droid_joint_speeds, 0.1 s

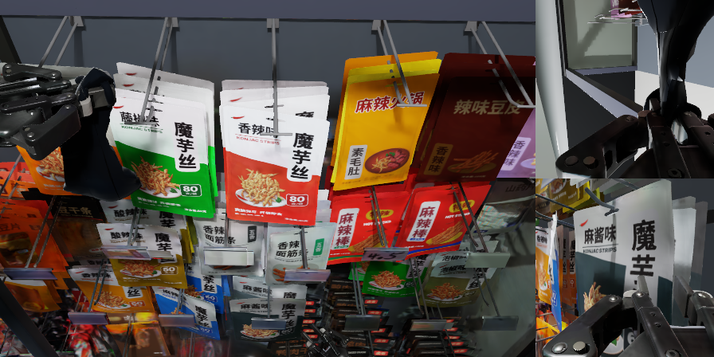R joints 102 -88 -150 -124 68 115 -16, 443 -150 59, 69 67 28, 69 -72 0, 30. L joints -40 -60 22 -112 -34 120 43, 292 152 984, 47 -88 -11, 88 47 0, 10. Camera -119 -14 1326, 65 -2 -76, -1 -100 2

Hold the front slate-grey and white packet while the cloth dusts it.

[0.16, -0.18, 0.14, 0.15, 0.13, 0.12, -0.04, 0.41, 0.00, 0.00, 0.00, 0.00, 0.00, 0.00, 0.00, 1.00]
